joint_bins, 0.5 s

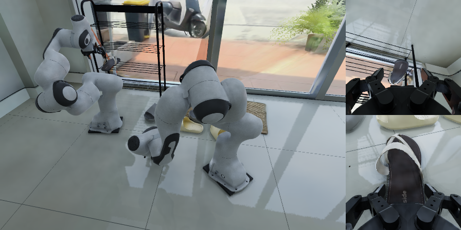R joints -66 -33 128 -148 -11 144 89, -67 -42 16, 64 -1 -77, -1 -100 1, 84. L joints 74 -92 26 -165 33 104 120, 179 609 402, 43 26 -86, -58 82 -4, 84. Camera -754 -495 894, 71 38 -59, 48 -88 0

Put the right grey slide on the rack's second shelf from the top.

128 128 128 128 128 128 128 255 139 144 55 145 85 82 78 253
